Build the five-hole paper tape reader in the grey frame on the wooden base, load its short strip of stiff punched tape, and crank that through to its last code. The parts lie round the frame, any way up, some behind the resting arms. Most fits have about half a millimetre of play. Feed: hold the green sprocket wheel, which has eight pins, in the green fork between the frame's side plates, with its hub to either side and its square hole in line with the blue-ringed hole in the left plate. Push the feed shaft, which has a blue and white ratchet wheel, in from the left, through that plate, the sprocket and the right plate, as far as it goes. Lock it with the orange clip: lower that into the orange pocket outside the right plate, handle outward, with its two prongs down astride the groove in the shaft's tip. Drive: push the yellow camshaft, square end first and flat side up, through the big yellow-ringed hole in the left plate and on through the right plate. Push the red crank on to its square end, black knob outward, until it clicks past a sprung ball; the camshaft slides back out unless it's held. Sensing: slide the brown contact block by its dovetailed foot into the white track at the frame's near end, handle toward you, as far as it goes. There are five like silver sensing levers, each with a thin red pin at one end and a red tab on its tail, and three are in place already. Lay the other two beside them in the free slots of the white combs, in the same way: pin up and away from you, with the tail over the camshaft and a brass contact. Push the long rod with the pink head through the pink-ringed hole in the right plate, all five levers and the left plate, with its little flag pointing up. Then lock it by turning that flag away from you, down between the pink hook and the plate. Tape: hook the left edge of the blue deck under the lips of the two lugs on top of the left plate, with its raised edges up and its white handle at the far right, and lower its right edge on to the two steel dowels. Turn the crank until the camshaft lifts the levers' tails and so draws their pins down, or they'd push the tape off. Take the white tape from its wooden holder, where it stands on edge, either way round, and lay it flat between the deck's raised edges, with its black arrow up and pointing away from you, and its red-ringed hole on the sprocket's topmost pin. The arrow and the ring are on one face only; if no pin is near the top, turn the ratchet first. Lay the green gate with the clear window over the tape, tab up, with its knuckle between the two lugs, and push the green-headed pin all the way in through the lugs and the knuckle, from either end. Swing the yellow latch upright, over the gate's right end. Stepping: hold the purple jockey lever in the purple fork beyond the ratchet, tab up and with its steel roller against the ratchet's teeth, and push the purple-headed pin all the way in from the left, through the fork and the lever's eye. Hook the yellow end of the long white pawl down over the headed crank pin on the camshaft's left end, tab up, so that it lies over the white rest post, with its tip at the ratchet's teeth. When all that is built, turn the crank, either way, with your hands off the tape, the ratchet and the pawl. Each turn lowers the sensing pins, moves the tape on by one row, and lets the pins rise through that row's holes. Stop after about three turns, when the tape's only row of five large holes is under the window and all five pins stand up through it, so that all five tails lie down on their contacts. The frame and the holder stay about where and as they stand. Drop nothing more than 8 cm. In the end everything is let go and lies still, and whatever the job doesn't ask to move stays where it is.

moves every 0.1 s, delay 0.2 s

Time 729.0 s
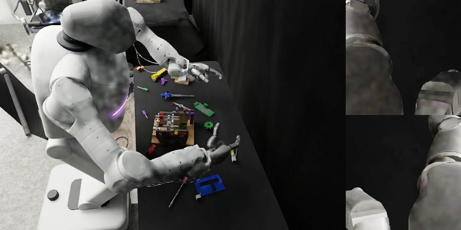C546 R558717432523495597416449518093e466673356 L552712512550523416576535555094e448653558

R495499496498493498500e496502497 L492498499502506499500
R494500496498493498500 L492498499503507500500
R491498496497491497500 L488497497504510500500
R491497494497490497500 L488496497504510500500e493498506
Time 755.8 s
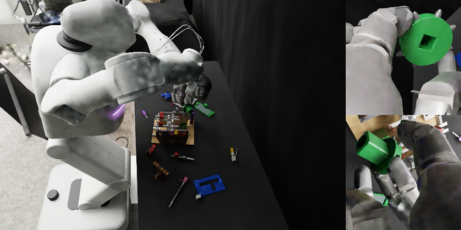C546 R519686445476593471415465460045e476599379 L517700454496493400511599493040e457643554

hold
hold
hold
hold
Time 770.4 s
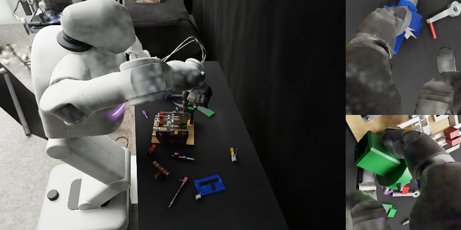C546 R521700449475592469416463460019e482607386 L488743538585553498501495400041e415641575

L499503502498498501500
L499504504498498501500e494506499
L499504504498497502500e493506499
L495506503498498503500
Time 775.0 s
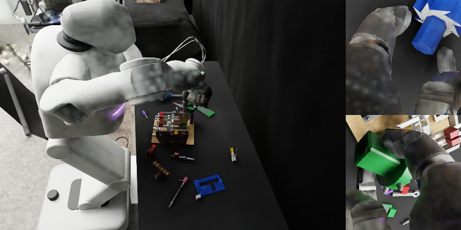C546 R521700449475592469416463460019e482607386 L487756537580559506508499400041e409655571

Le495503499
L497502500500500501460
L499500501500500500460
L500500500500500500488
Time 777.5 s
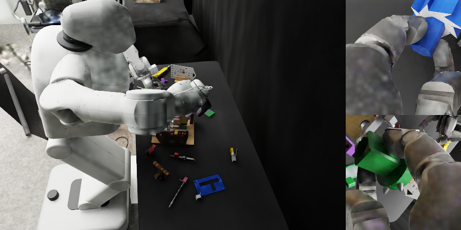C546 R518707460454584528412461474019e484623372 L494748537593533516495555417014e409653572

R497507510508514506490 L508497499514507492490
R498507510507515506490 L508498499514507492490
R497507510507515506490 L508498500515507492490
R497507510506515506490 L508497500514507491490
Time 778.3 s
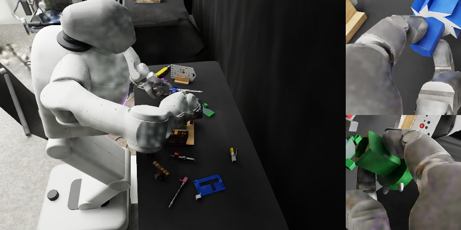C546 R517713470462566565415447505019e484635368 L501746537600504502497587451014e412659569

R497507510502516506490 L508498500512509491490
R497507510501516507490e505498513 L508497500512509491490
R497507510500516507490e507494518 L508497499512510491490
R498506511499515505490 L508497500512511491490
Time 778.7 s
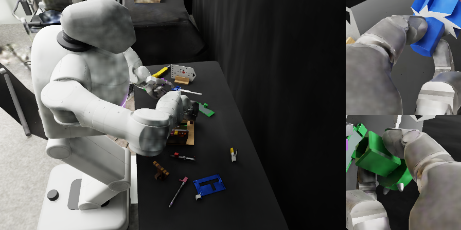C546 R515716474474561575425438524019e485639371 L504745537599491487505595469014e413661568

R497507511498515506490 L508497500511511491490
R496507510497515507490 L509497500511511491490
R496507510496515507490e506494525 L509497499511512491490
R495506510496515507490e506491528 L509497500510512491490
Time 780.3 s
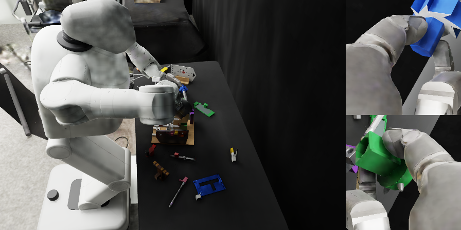C546 R514721481493564577450431553019e490631389 L516740537553479418540591503014e428667561

L501499495501503500490
L502499496
Re499492507 L502499496501502499490
Re499490508 L501500496501503499490
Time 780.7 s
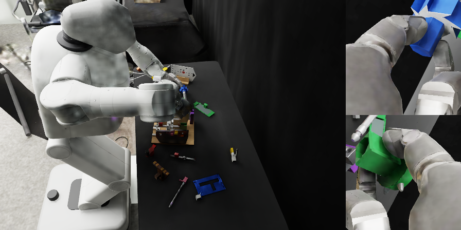C546 R514721481493564577450431553019e490629391 L517740535550480416541591502014e429668560

L501499497
L501499497501502499490
L501500497501503499490
L501499496
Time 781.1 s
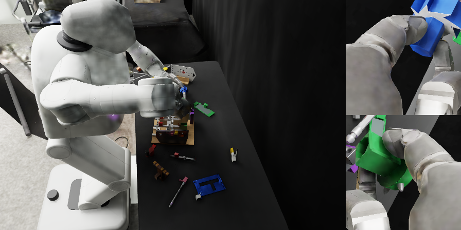C546 R514721481493564577450431553019e490627392 L517740534547481414542591502014e430668560

L501499496501502500490
Re499494505 L501499497502503500490
Re499493506 L502499497
L501500497500502499490
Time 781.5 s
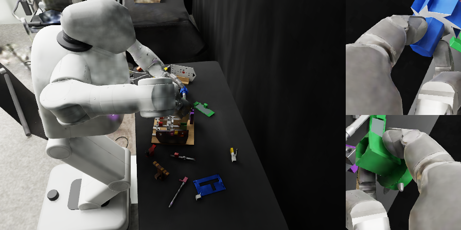C546 R513721481493564577450431553019e489627392 L518740532543482412542590502014e431668559

hold
hold
hold
hold
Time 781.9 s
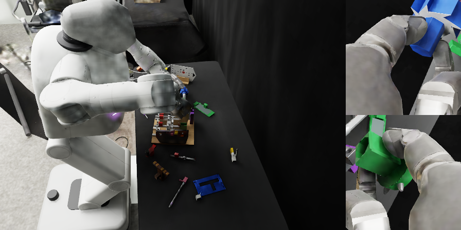C546 R513721481493564577450431553019e489625394 L518740531542481411543590501014e432668559

L501499500500501500490
L501498499500502501490
L500499498
hold
hold
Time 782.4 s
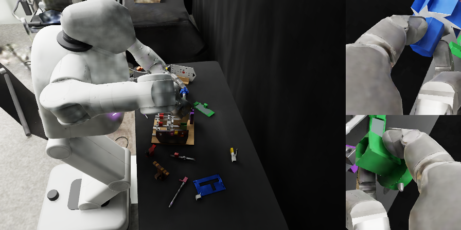C546 R513721481493564577450431553019e489625394 L518740531540482410543590501014e432668559

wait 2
L500500499
L500500498
L500500498
L500500498
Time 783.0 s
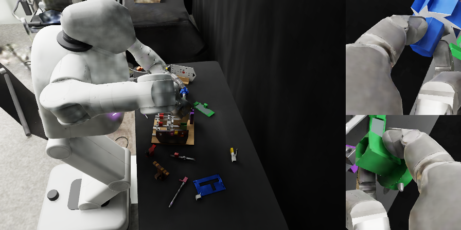C546 R513721481493564577450431553019e489625394 L518739530540482410542591501014e432668559

L500500497
L500500498
L500500498
L500500497
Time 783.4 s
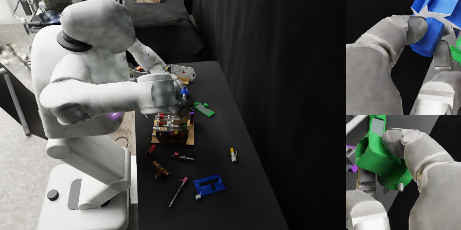C546 R513721481493564577450431553019e489625394 L518739529540482410543591501014e432668559

L500500497
L499500497
L499500497
L499500497
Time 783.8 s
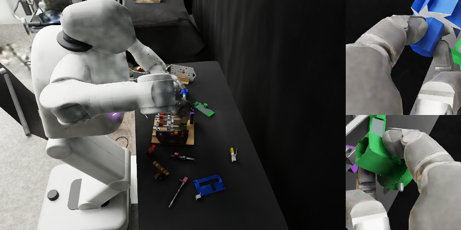C546 R513721481493564577450431553019e489625394 L518739528540482410543590501014e432668559

L500500497
L500500498
L499500497
L499501497
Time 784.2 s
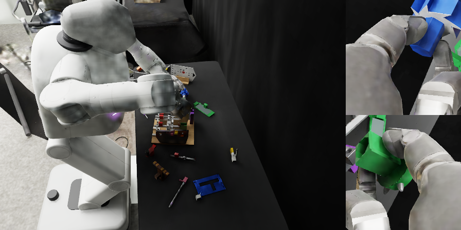C546 R513721481493564577450431553019e489625394 L518739527540482410542591501014e432667559

L500501497
L500500496
L500500497
L500500498
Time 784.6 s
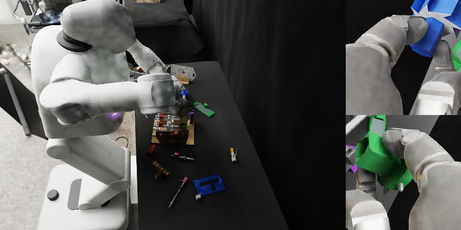C546 R513721481493564577450431553019e489625394 L518739525540482410542591501014e432667559

L499500497
L499500496
L500500497
L500500498
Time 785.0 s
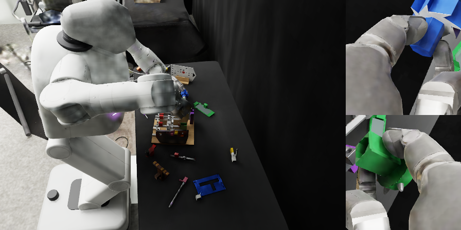C546 R513721481493564577450431553019e489625394 L518739524540482410543591501014e432667560

L499500497
L499500497
L500501497
L500501496
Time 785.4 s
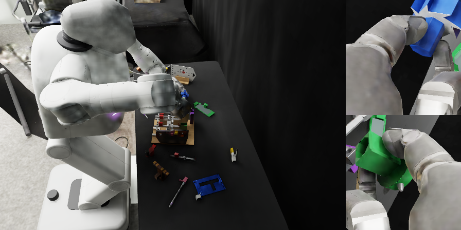C546 R513721481493564577450431553019e489625394 L518739523540482410543591501014e432667560

L499500497
L499500498
L500500497
L500500496
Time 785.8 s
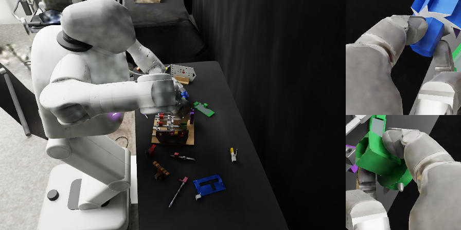C546 R513721481493564577450431553019e489625394 L518739522540482410543591501014e432667560

L500500496
L500500498
L499500499
hold
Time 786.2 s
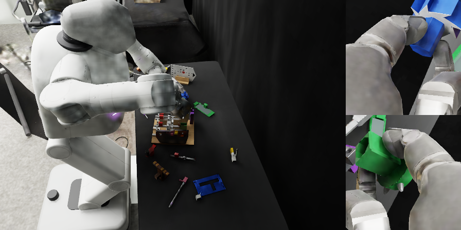C546 R513721481493564577450431553019e489625394 L518739521540482410542591501014e431667560

hold
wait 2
R500496496501492500490
R501493492502484499490
R502494489500483498490
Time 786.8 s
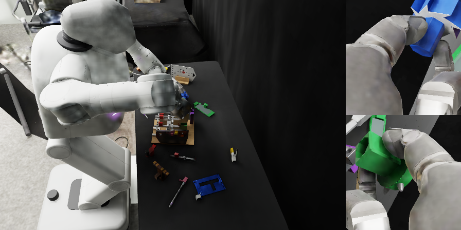C546 R513720480491563577448431551019e489625393 L517739520540482410543591501014e431667560

R501497489499483498490
R500499490497482499490
R500501490496482499490
R500503490495483498490
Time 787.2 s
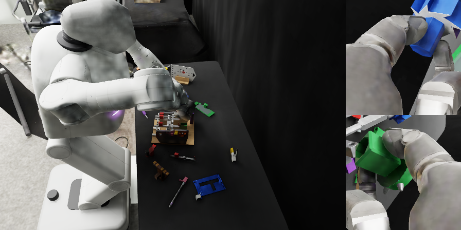C546 R513718476469564570434433533019e488619392 L517739520540482410543591501014e431667560

R500504490494484498490
R500506490493484498490
R501507491492484498490
R501508491491485498490
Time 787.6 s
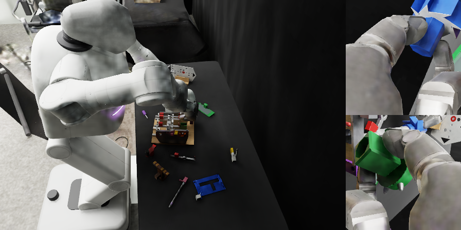C546 R513720471455571554425437521019e487616395 L517739520540482410543591501014e431667560

R500509491490486497490e501504506
R499506495494492498490e502506498
R500506496495494499490
R500508494492491498490
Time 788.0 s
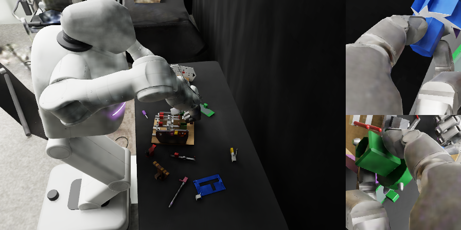C546 R513723468449578536420442513019e487616399 L517739520540482410543591501014e431667560

R499508494492492498490
R500508495494494499490e502507502
R500508496495495499490e503509499
R500507497495496499490
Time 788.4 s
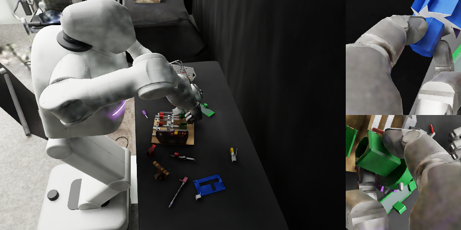C546 R514727466448583521417445510019e487617402 L517739520540482410543591501014e431667560

R500506497496496499490
R500506497497496499490
R500505498497497499490
R500504499497498500490e502506498
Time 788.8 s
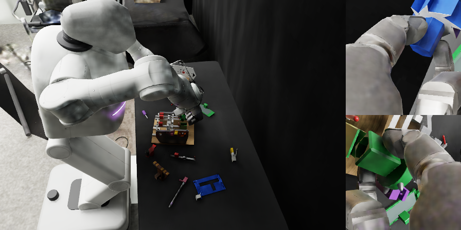C546 R514729464448584513416447508019e488620403 L517739520540482410543590501014e431667560

R500504498e502507496
R500504498499499500490
R500504499
R500504500499499499490
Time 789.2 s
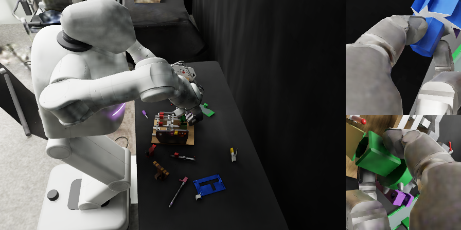C546 R514731464448585510416447508019e488621403 L517739520540482410543590501014e431667560

R500504499
R500504499499499500490
R500504499498499500490
R500504499e502506497
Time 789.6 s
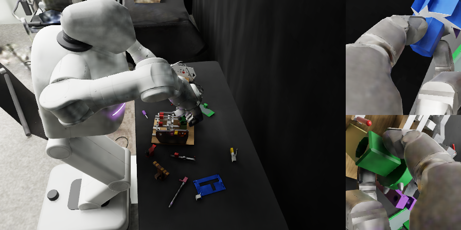C546 R514732464448585508415448507019e488622404 L517739520540482410543590501014e431667560

R500504499499499499490e502506496
R500504499
R500503499499499500490
R500503499498498500490
